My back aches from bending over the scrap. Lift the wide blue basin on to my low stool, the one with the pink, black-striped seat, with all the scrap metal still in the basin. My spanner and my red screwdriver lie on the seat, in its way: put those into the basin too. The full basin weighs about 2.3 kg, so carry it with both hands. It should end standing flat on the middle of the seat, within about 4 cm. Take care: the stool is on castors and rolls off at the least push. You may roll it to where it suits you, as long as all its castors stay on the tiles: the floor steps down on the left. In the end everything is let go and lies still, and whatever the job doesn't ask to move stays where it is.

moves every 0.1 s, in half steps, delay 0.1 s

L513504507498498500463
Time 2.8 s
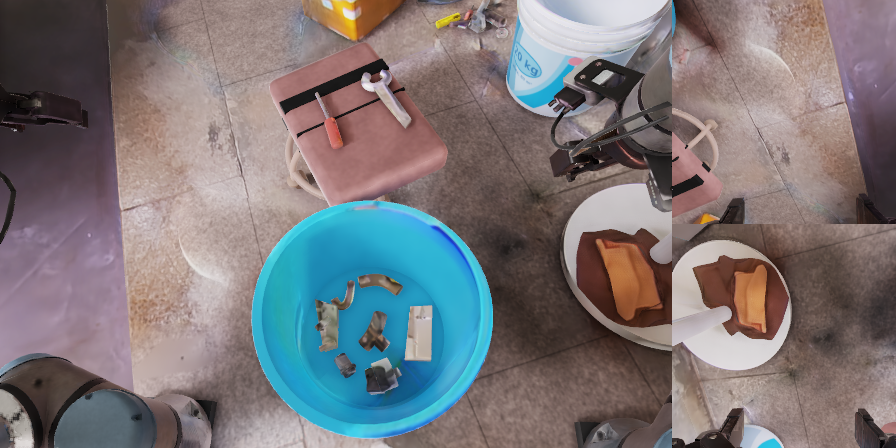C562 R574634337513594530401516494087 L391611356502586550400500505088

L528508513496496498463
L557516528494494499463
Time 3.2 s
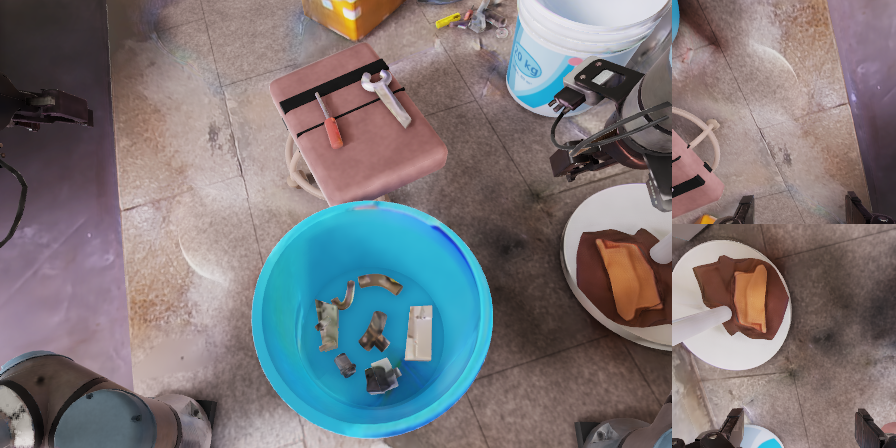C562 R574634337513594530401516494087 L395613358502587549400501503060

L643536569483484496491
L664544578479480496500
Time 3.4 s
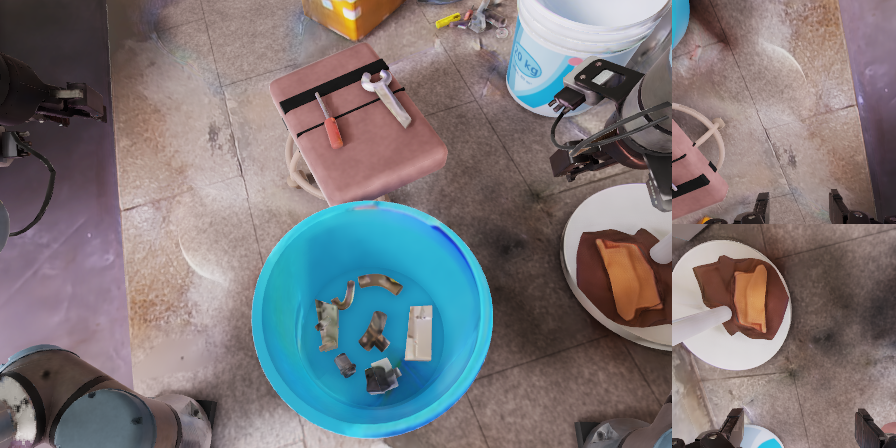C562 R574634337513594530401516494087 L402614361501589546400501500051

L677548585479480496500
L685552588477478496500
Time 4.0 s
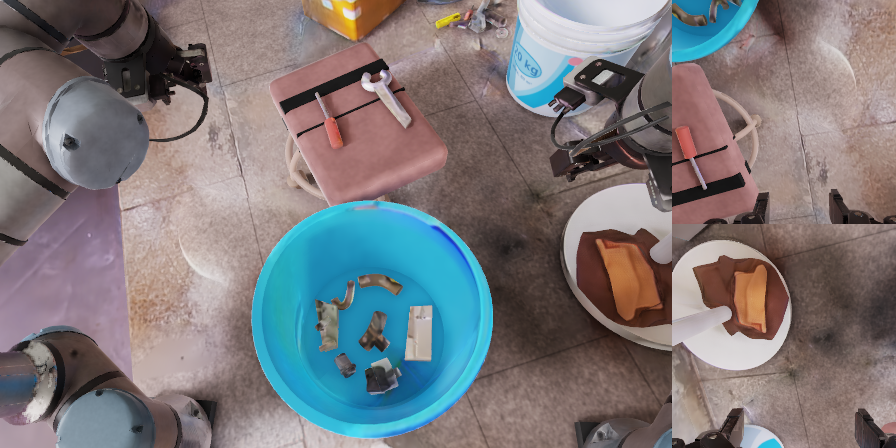C562 R574634337513594530401516494087 L435624377498594533401503486051

L689568587477476495500
L689572587477476495500
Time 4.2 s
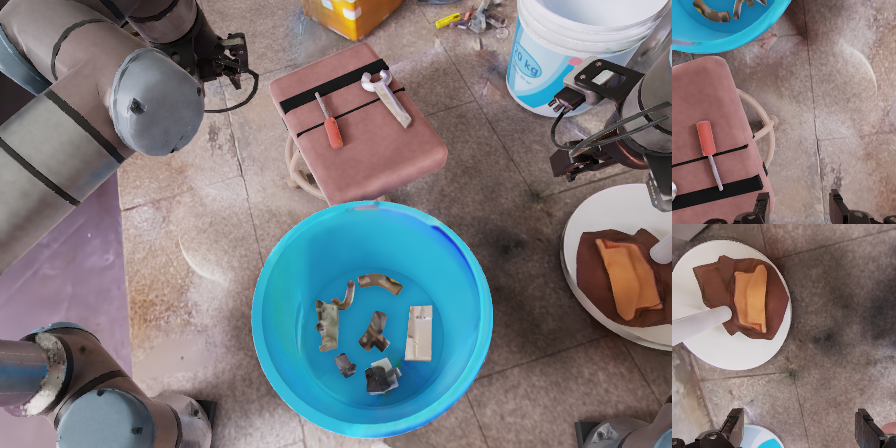C562 R574634337513594530401516494087 L446627383498596529402504481051

L687576588477476495500
L685580588477478495500
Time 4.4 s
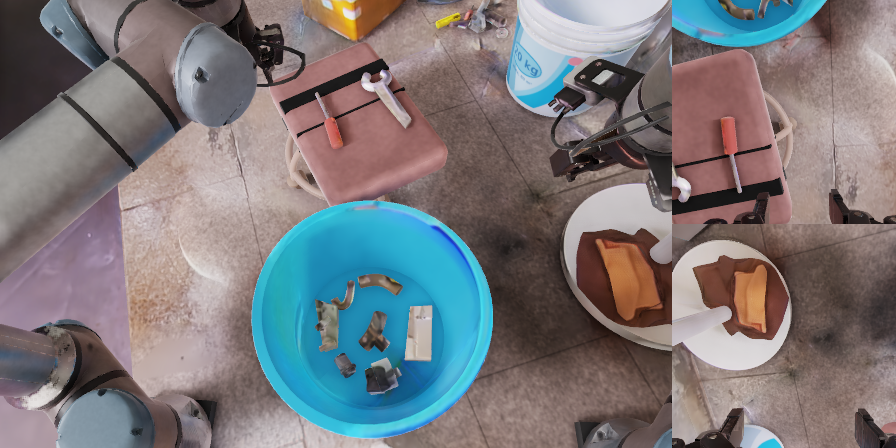C562 R574634337513594530401516494087 L457632388498597524403504476051

L683584586475478497500
L681592584475478497500
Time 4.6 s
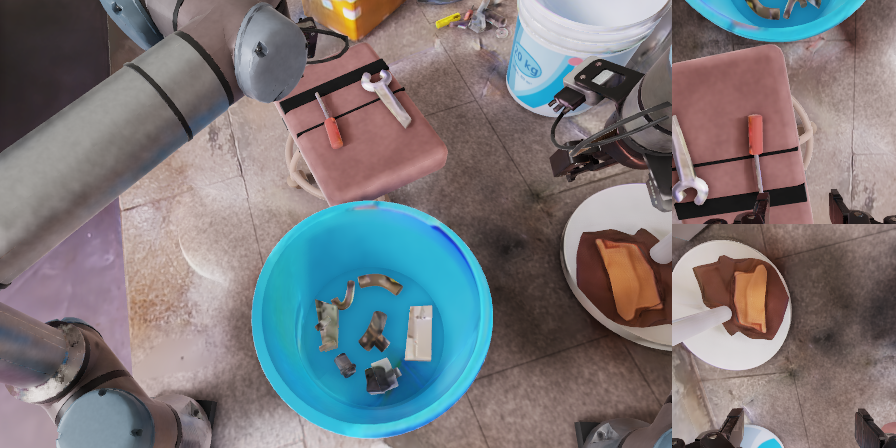C562 R574634337513594530401516494087 L468636394498598519404504471051

L679598585475478497500
L670608580477478495500
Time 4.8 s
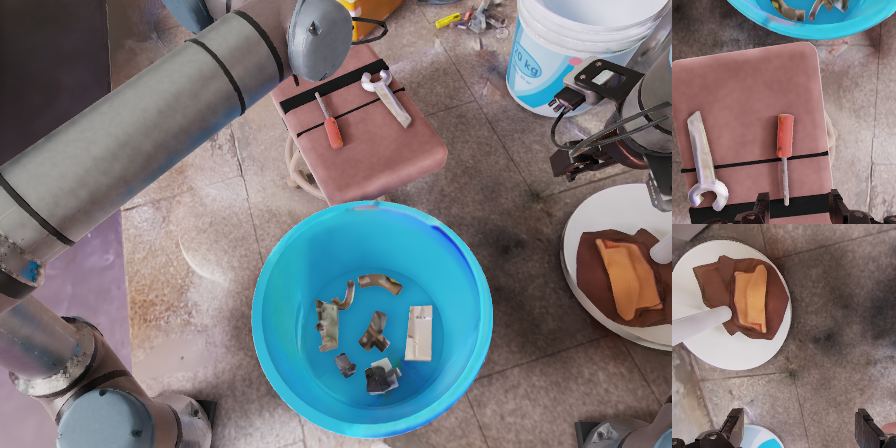C562 R574634337513594530401516494087 L479642399498599514406503467051

L664614576477478495500
L640612565479480496500
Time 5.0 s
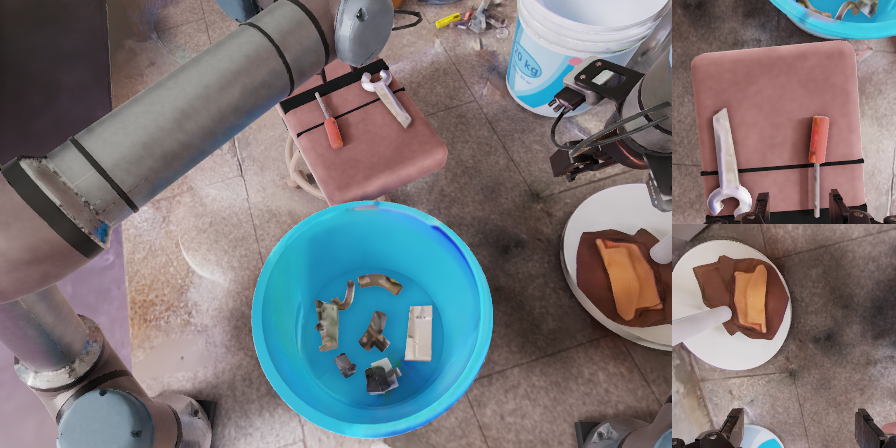C562 R574634337513594530401516494087 L490648404498600509407502462051

L619610555481482496500
L589592540486486498500
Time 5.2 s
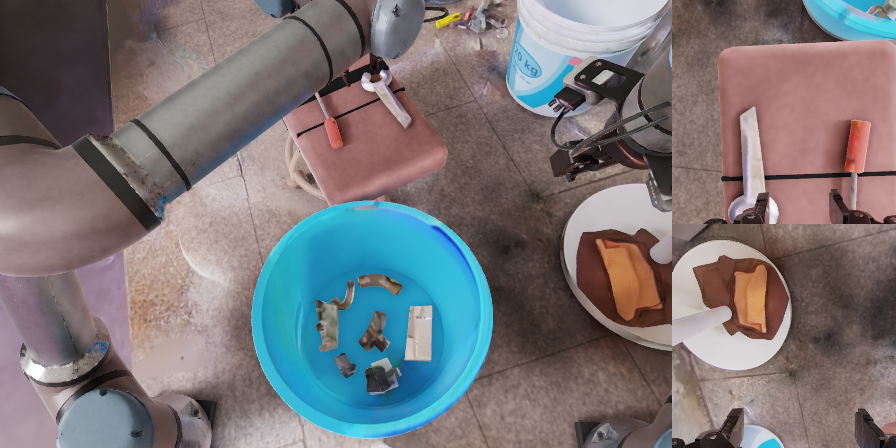C562 R574634337513594530401516494087 L499656408499600504409501458051

L564576529490490497500
L540550518494494499500
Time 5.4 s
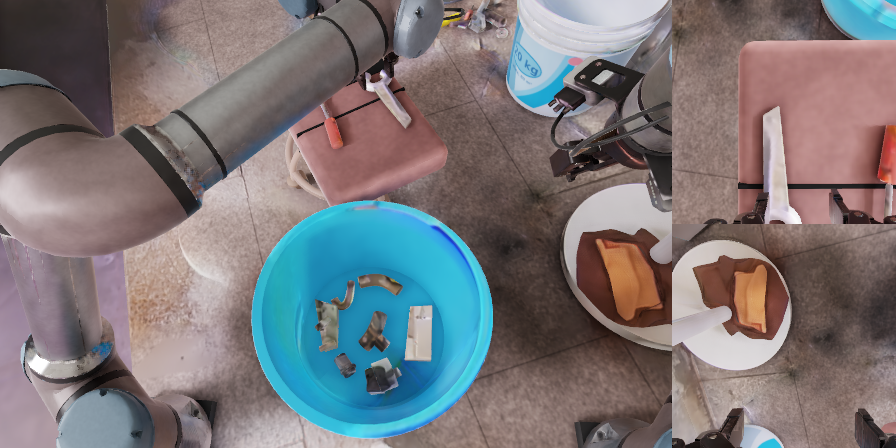C562 R574634337513594530401516494087 L504661410500600501410500456051

L523532509
L513516505
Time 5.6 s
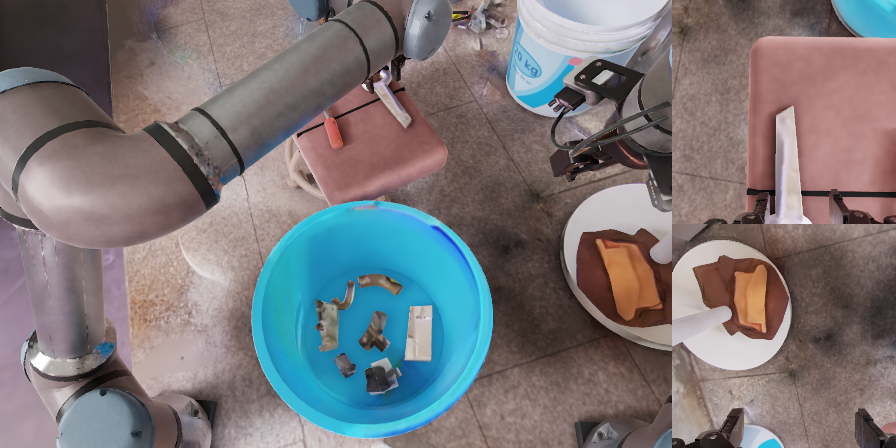C562 R574634337513594530401516494087 L505663411500600500411500455051

L508508503
L504504502
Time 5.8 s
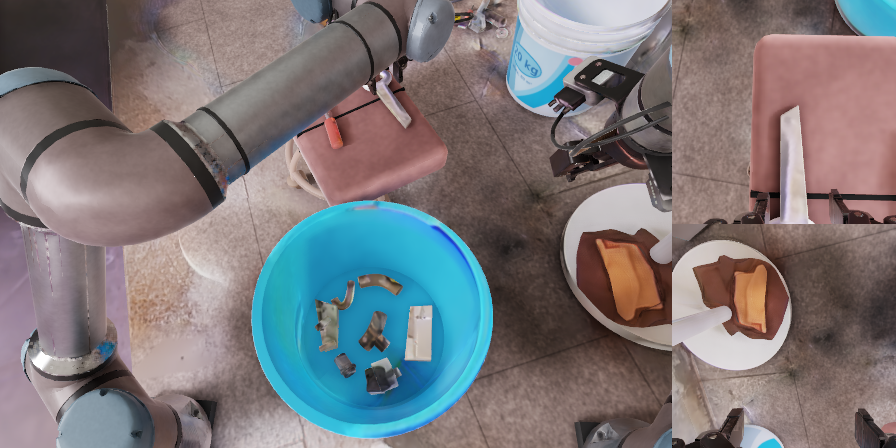C562 R574634337513594530401516494087 L505664411500600500411500455051

L504502502
hold
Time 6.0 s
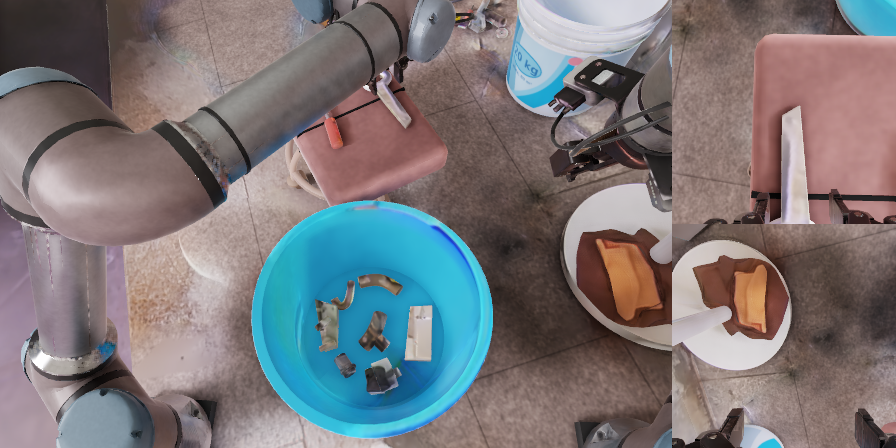C562 R574634337513594530401516494087 L506664411500600500411500455051

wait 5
L503512494
L507526489500502500500
L507536487
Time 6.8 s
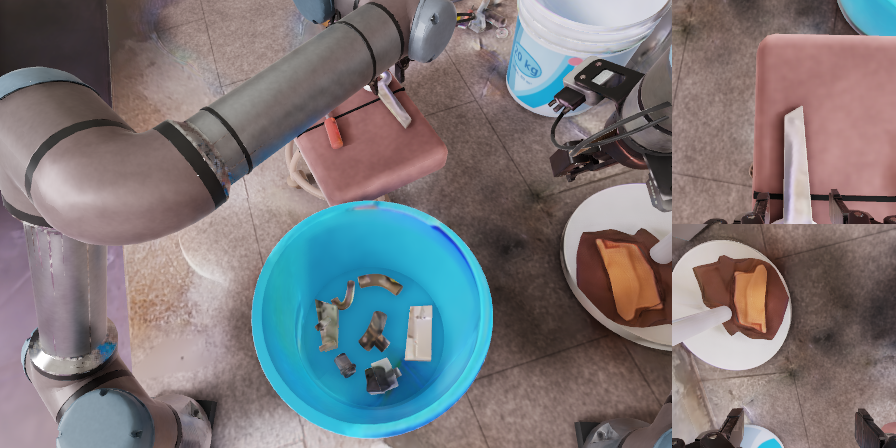C562 R574634337513594530401516494087 L506665411500600500411500455051

L505542489
L503542492
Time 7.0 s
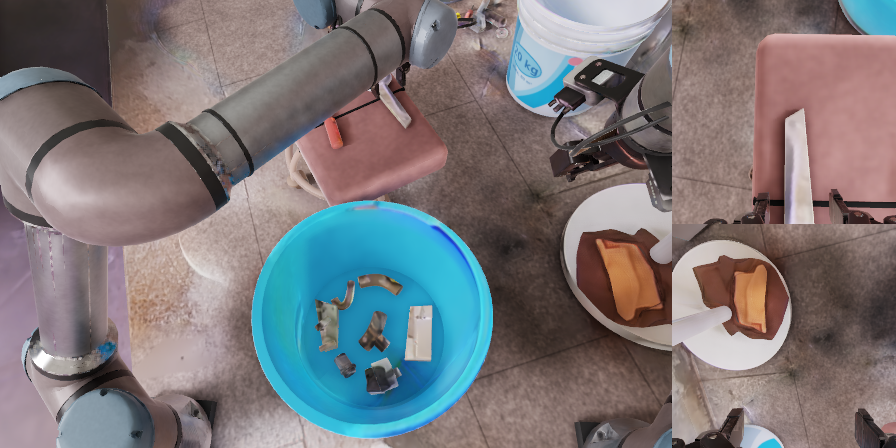C562 R574634337513594530401516494087 L507667410500600500411500455051

L502540496
L500530496
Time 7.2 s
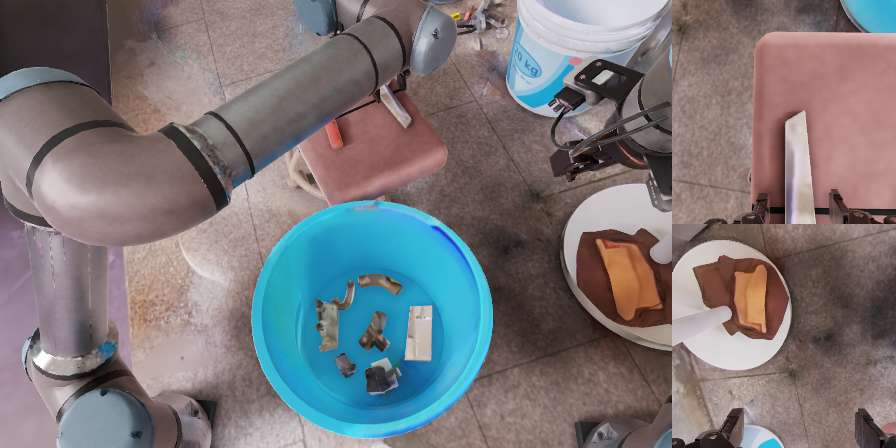C562 R574634337513594530401516494087 L507670410500600500411500455051

L498522498
L498514498
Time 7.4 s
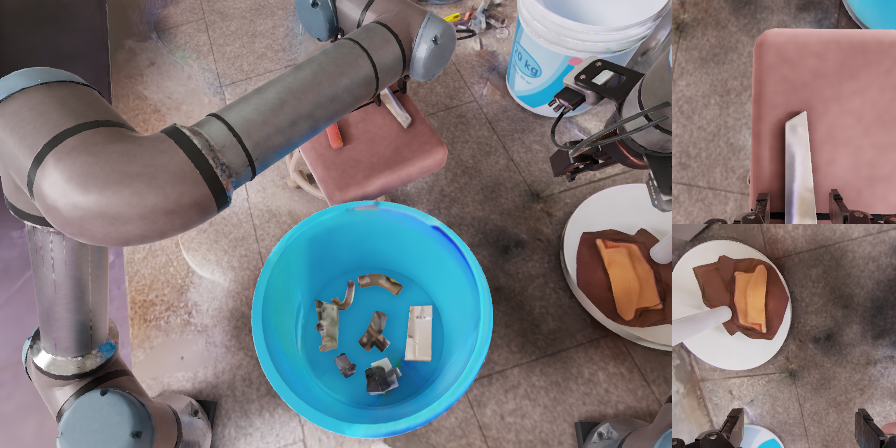C562 R574634337513594530401516494087 L507671410500600500411500455051

L498508498
L498506498
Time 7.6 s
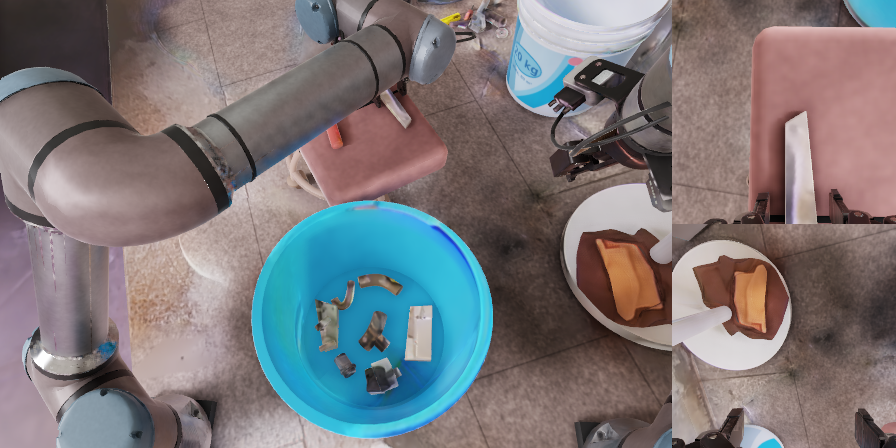C562 R574634337513594530401516494087 L507672410500600500411500455051

hold
hold
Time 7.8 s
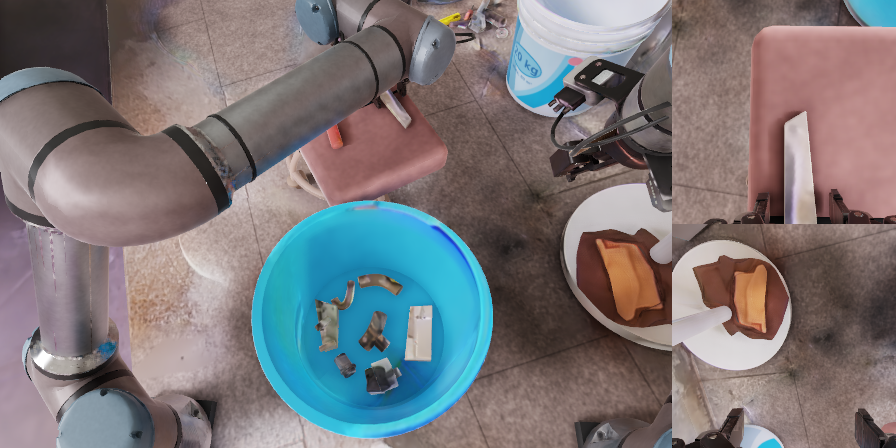C562 R574634337513594530401516494087 L507672410500600500411500455051

hold
hold
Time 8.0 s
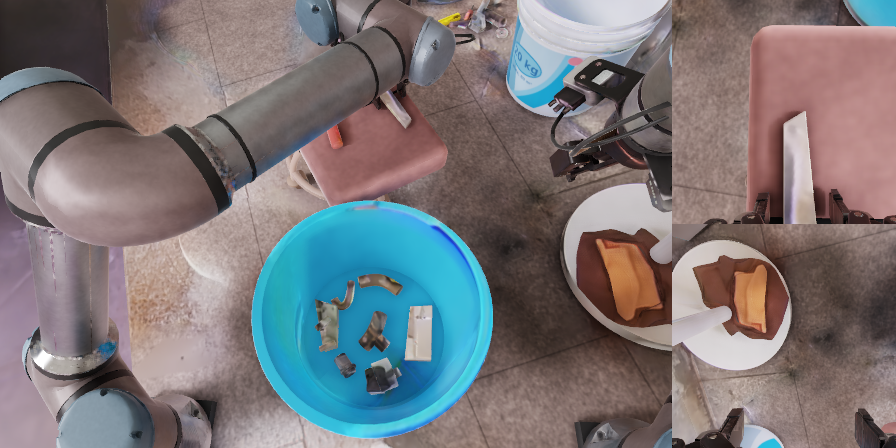C562 R574634337513594530401516494087 L507672410500600500411500455051

hold
hold
L500498500500502500460
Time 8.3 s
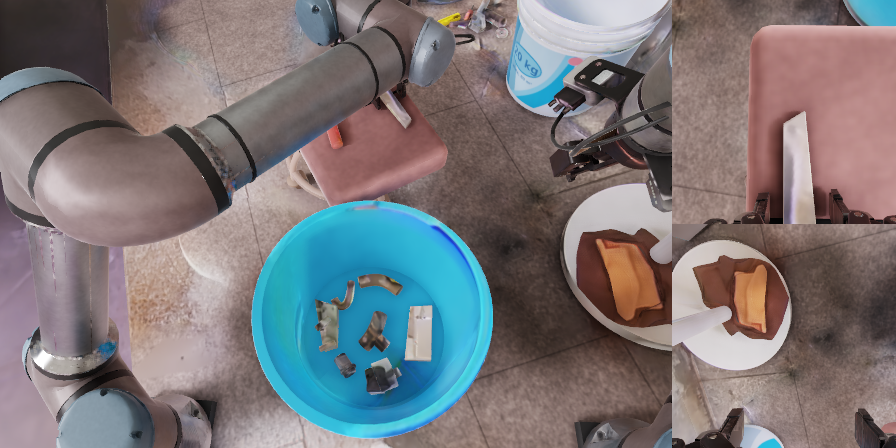C562 R574634337513594530401516494087 L507672410500600500411500455051

L500500500500502500460
L500500500500502500460
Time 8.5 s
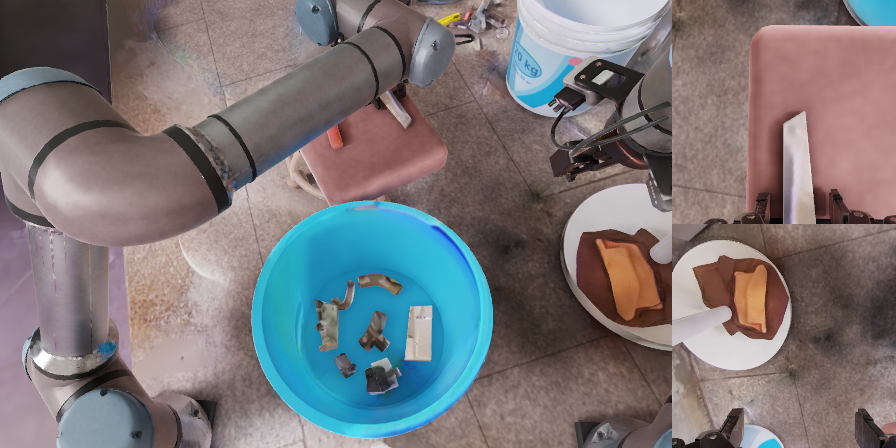C562 R574634337513594530401516494087 L507672410500600500410500456051

hold
L500500500500500500464
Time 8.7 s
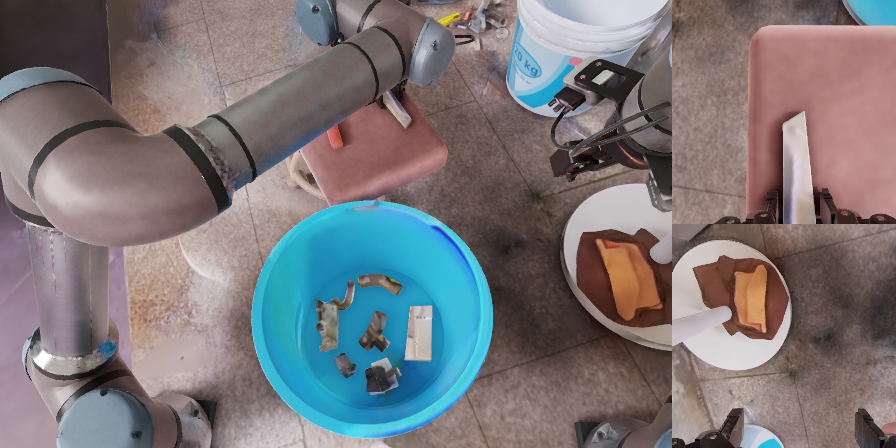C562 R574634337513594530401516494087 L507672410500600500410500456025

L500500500500500500476
L500498500500500500476
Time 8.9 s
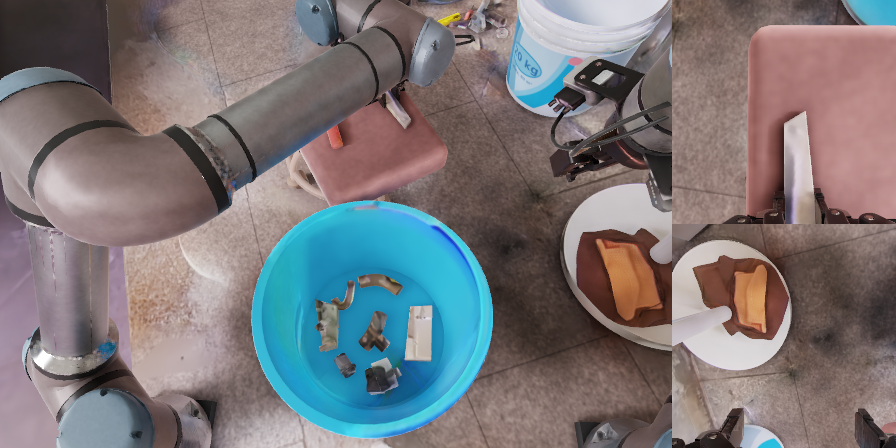C562 R574634337513594530401516494087 L507672410500600500410500456025

L500498500500500500476
L500482500
L500468498
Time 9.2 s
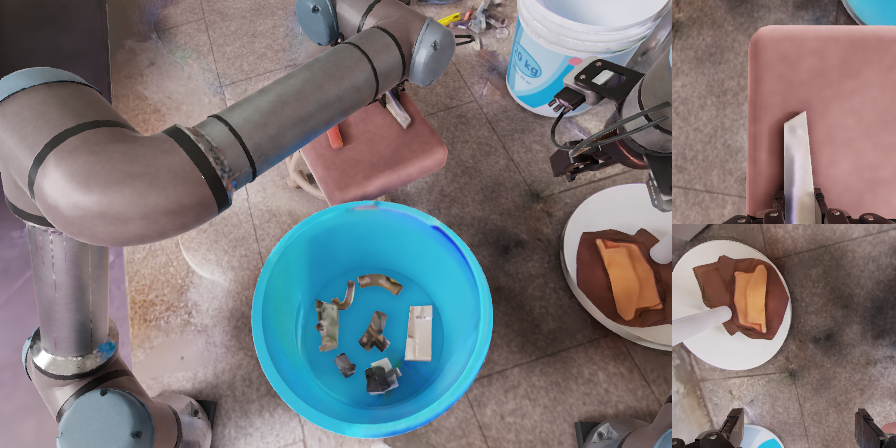C562 R574634337513594530401516494087 L507672410500600500410500456025

L501436488
L499408476
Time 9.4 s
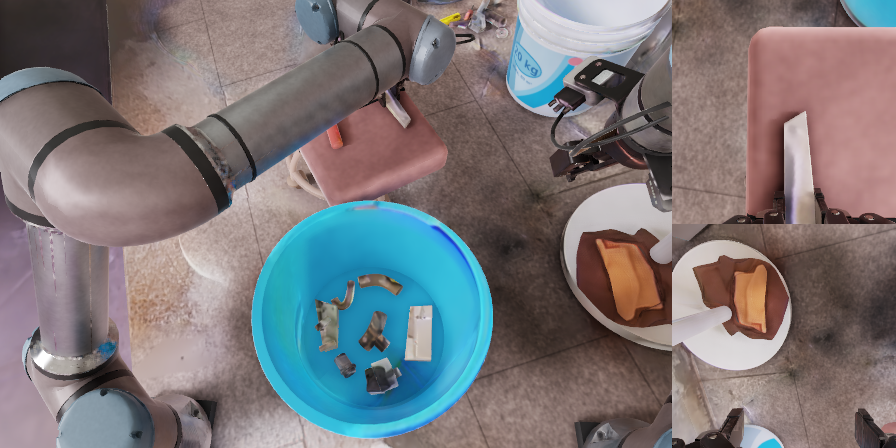C562 R574634337513594530401516494087 L507671409499600500410499456025

L494398430500498500490
L488398391500496500490
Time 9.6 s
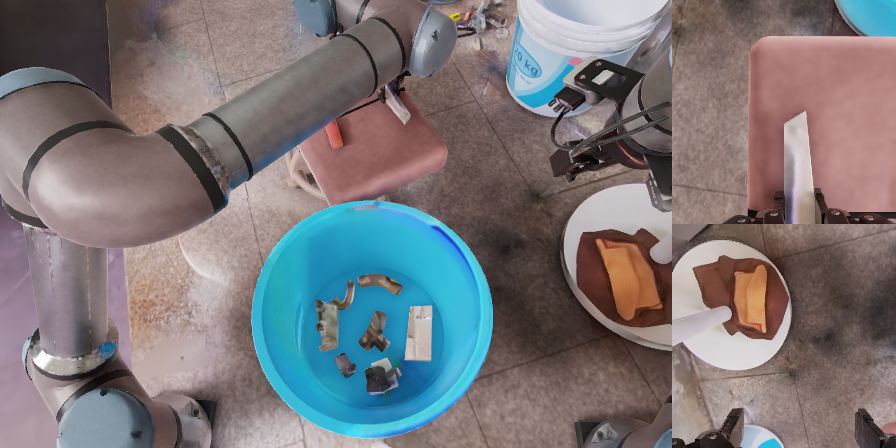C562 R574634337513594530401516494087 L507665408499600500410499456025

L483428349
L478460319500494500490
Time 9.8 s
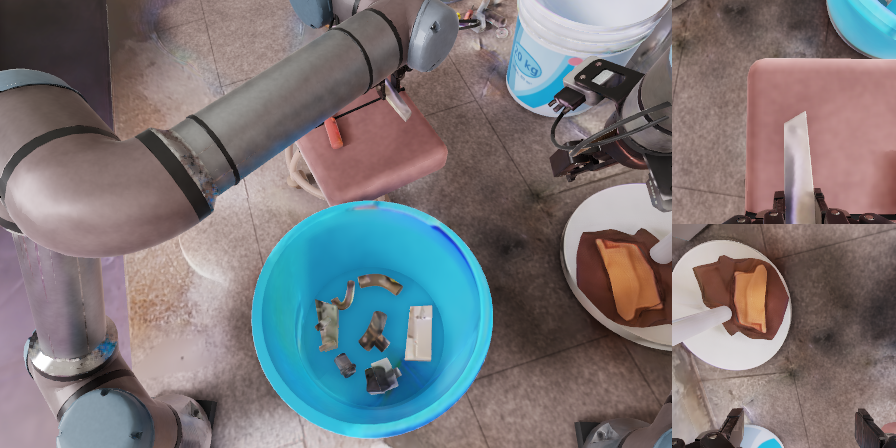C562 R574634337513594530401516494087 L506659401499600500410499455025

L476486301500494498490
L475504294500494498490
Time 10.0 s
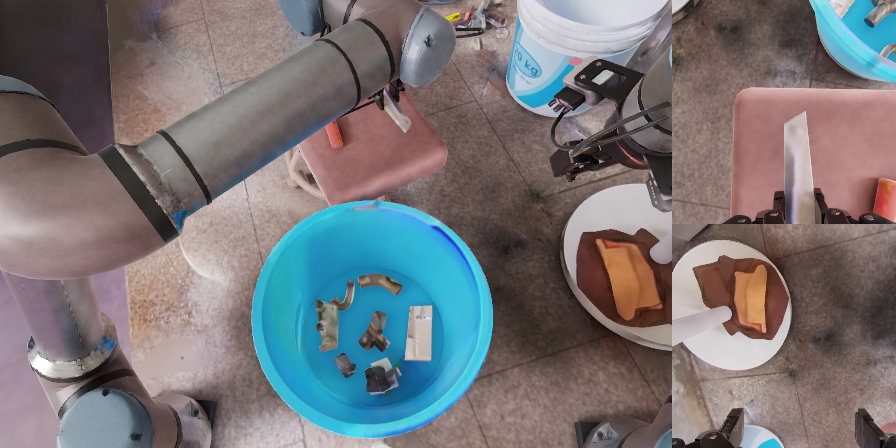C562 R574634337513594530401516494087 L504657386499600500411499454025

L472514288500494498490
L472520286502494500490
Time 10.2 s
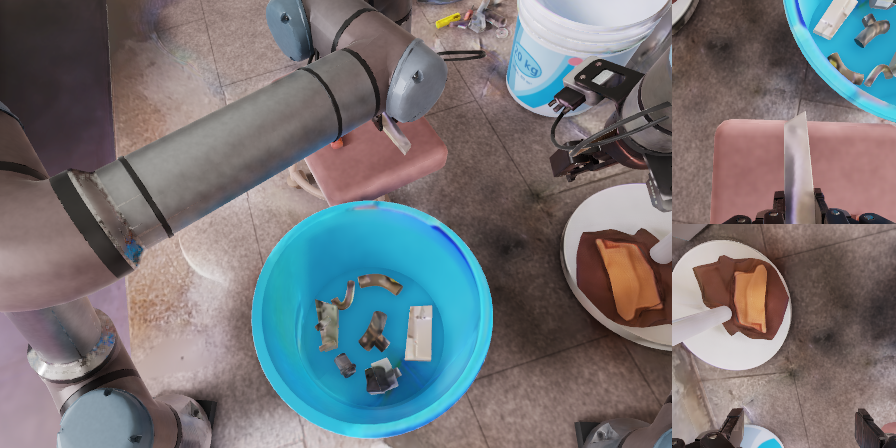C562 R574634337513594530401516494087 L503657377500600499412499453025

L472522286502494500490
L472524286502494500490
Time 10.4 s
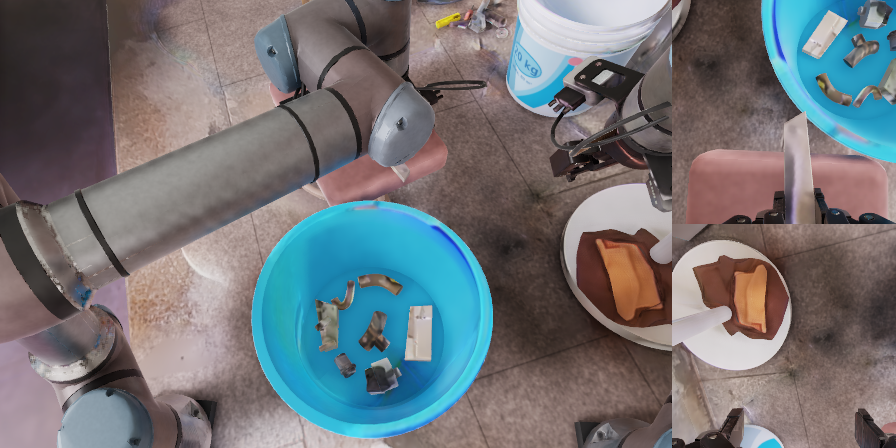C562 R574634337513594530401516494087 L502659363500600500412499452025

L471524292502494500490
L471524294500494500490
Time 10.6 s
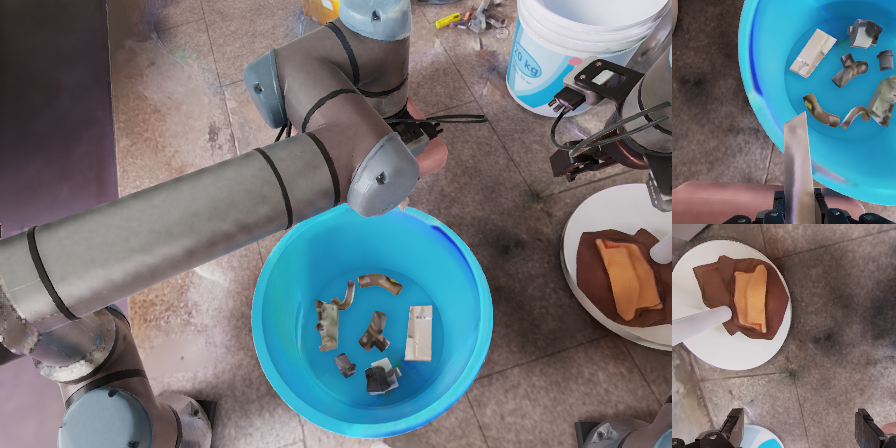C562 R574634337513594530401516494087 L500660351499600500413499451025

L473522316500494498490
L478518335
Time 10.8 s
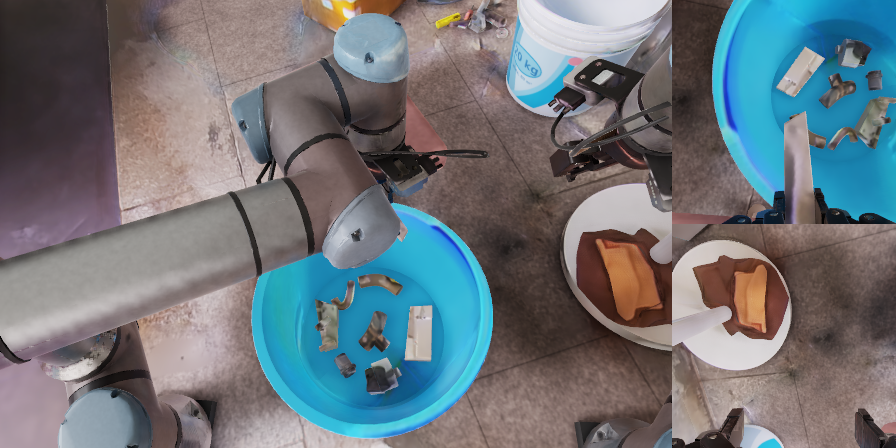C562 R574634337513594530401516494087 L499661338499600500413499450025

L482514371
L487512403500496500490
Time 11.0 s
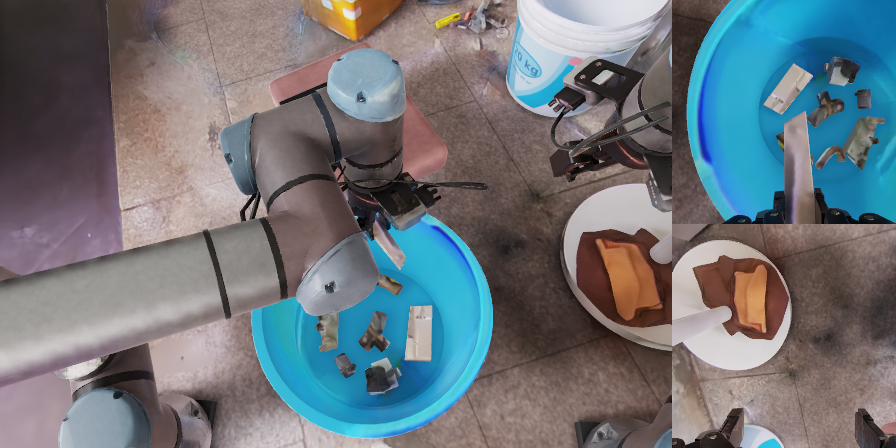C562 R574634337513594530401516494087 L497663329500600500414500449025

L491508437
L496504462
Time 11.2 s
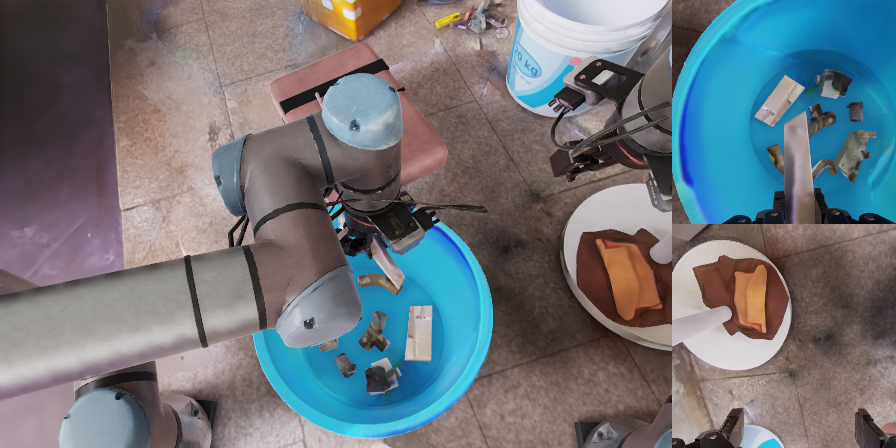C562 R574634337513594530401516494087 L496663323500600500414500449025

L498502480
L499500490
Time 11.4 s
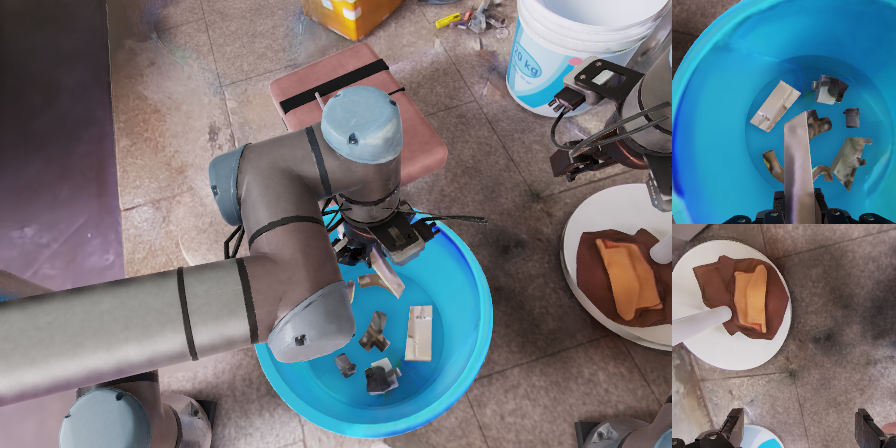C562 R574634337513594530401516494087 L496663321500600500414499448025

L500500496
hold
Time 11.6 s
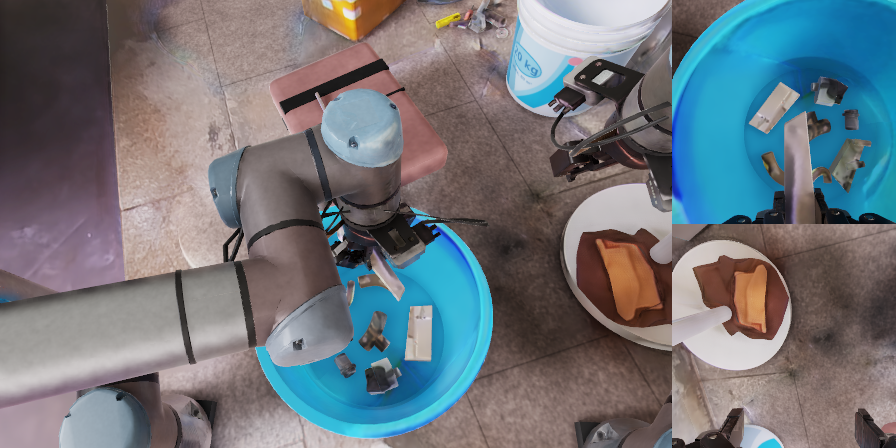C562 R574634337513594530401516494087 L496664321500600500415499448025

hold
hold
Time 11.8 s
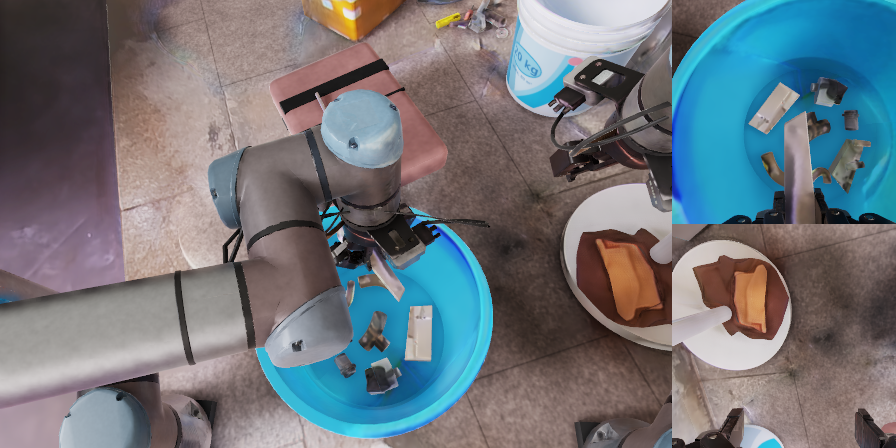C562 R574634337513594530401516494087 L496664321499600500415499448025

hold
L500514500
L500528500
L500560500
L500588500
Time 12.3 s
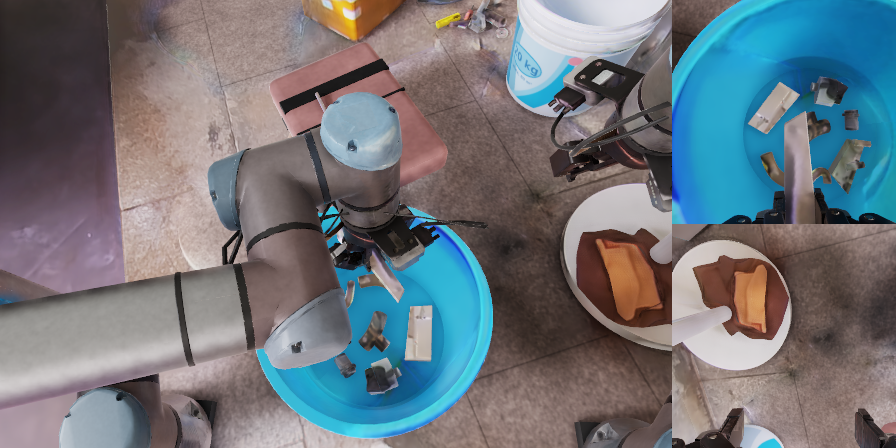C562 R574634337513594530401516494087 L496665321500600500415500448025

L500624500
L500652500
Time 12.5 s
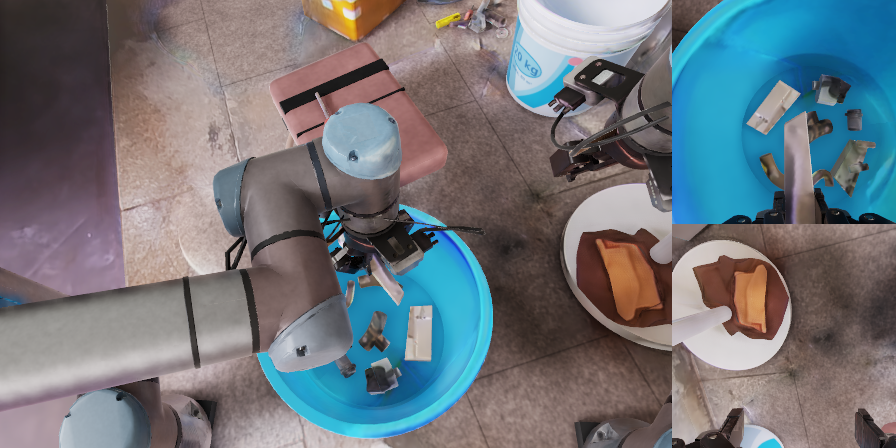C562 R574634337513594530401516494087 L496671321500600500415500448025

L500670500
L500680500
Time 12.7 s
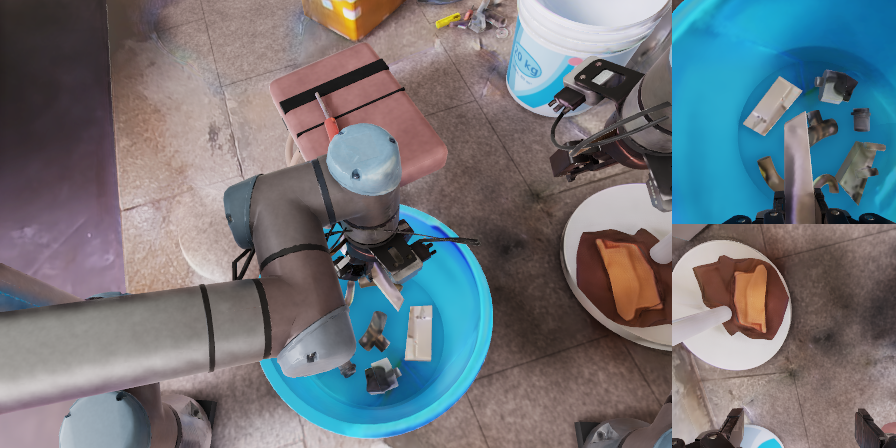C562 R574634337513594530401516494087 L496683321500600500415500448025

L498666500
L498650500
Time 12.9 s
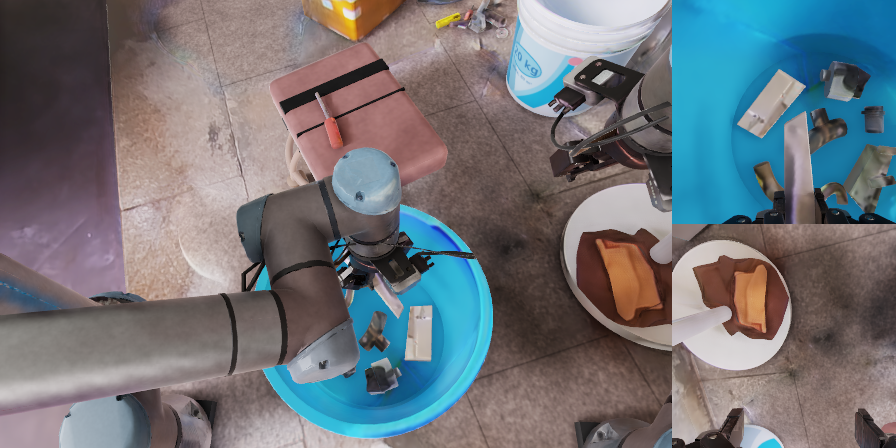C562 R574634337513594530401516494087 L496694321500600500415500448025

L498618500
L498592500
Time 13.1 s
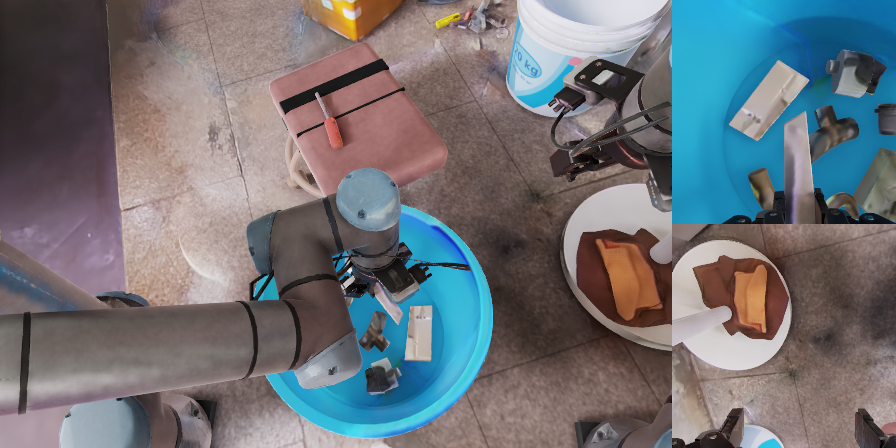C562 R574634337513594530401516494087 L496700321500600500415500448025

L498568500
L498552500
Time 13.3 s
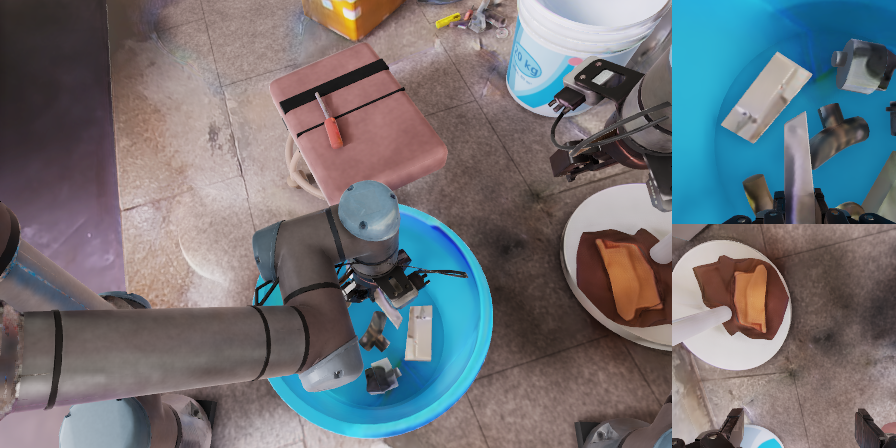C562 R574634337513594530401516494087 L496705321500600500415500448025

L500534500
L500522500
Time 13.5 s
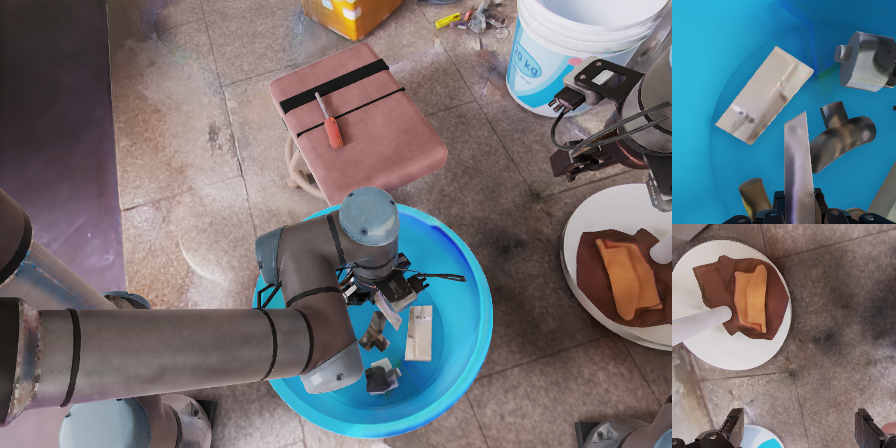C562 R574634337513594530401516494087 L496708321500600500415500448025

L500512500
L500506500
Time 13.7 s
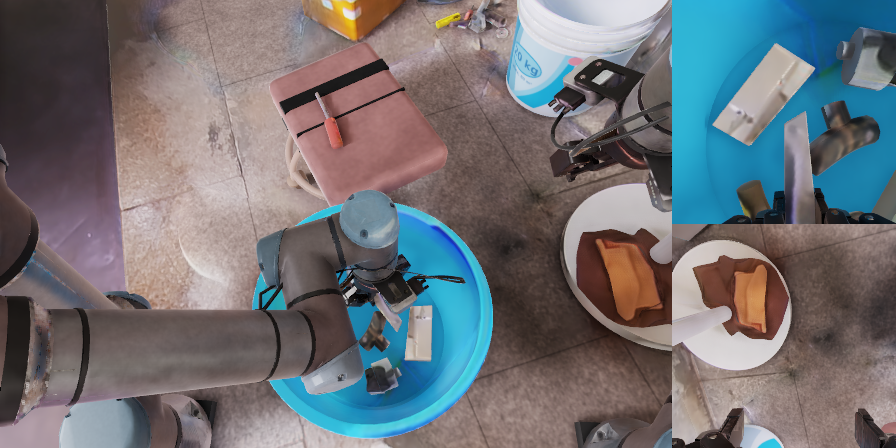C562 R574634337513594530401516494087 L496709321500600500415500448025

L500504500
hold
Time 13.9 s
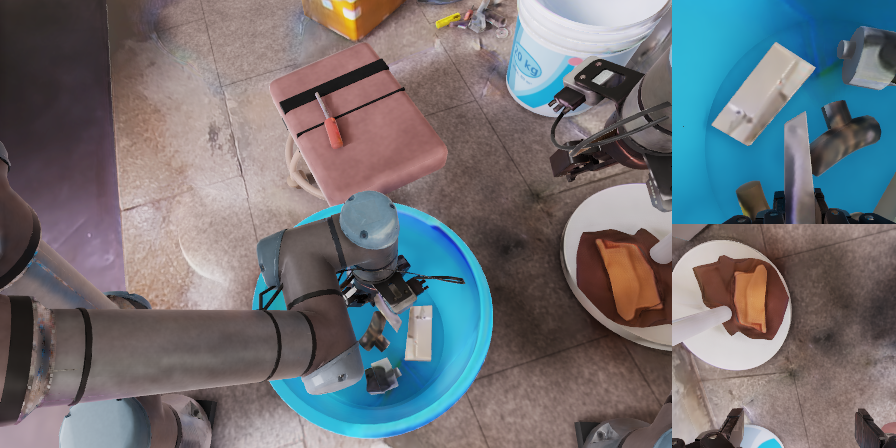C562 R574634337513594530401516494087 L496709321500600500415500448025

hold
hold
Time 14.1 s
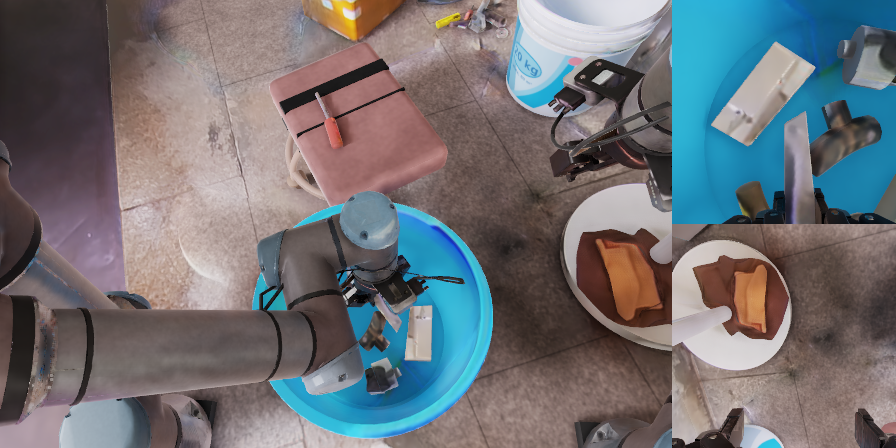C562 R574634337513594530401516494087 L496710321500600500415500448025

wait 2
L500498500500500500526
L500498500500500500526
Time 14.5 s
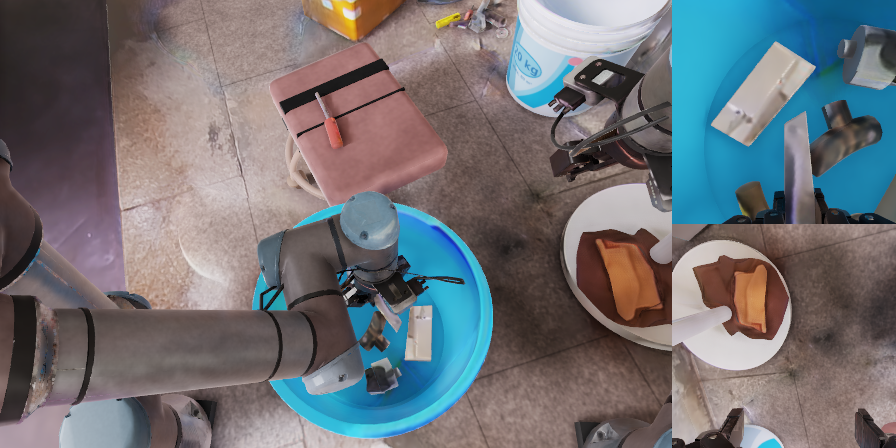C562 R574634337513594530401516494087 L496710321500600500415500448025

L500496500500500500526
L500496500500500500526
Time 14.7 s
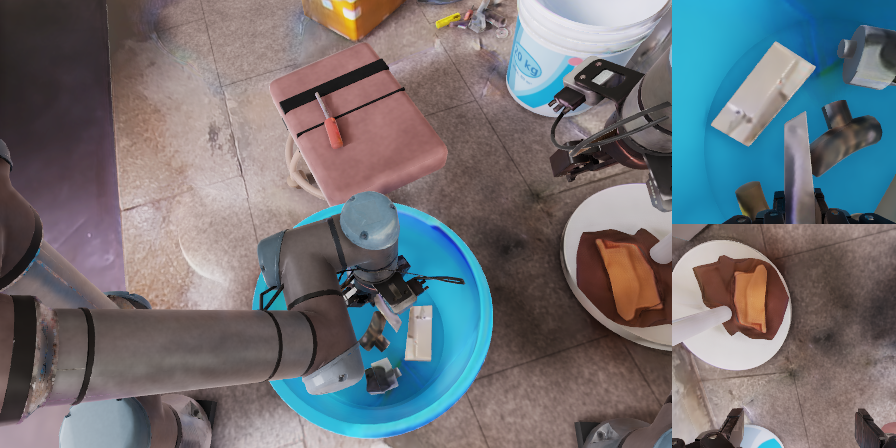C562 R574634337513594530401516494087 L496710321499600500415499448033

L500482500500500500518
L502468502
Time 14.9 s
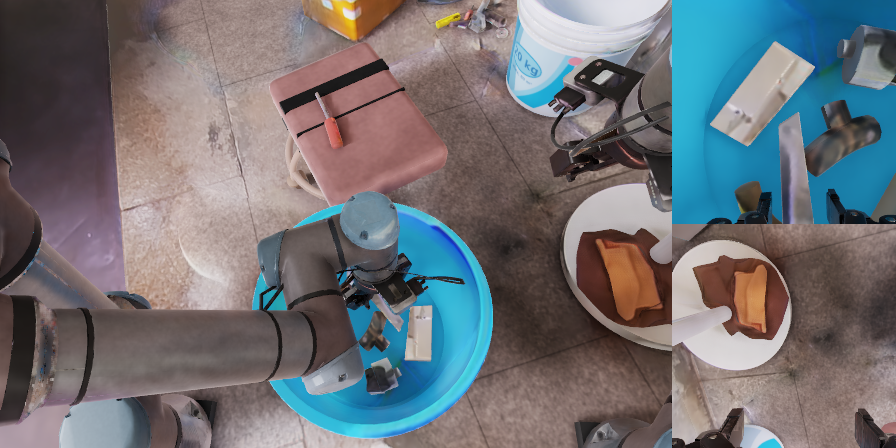C562 R574634337513594530401516494087 L496709321499600500415499448051

L502436502
L502406502
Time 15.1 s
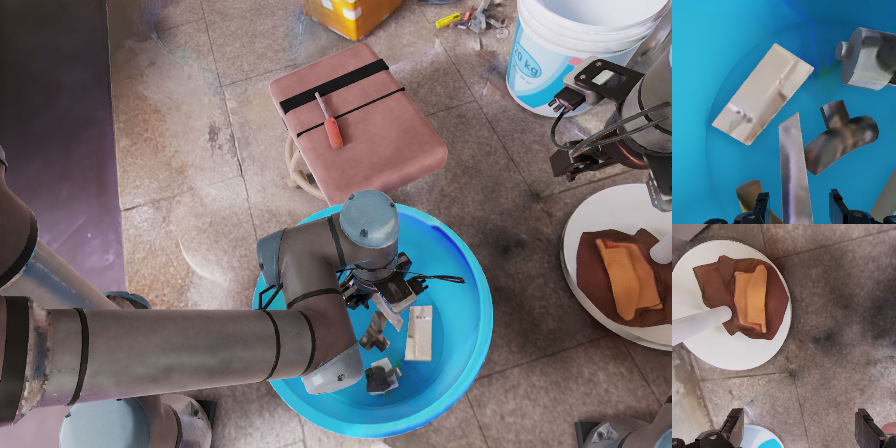C562 R574634337513594530401516494087 L496707321499600500415499448051

L500366500
L500334500
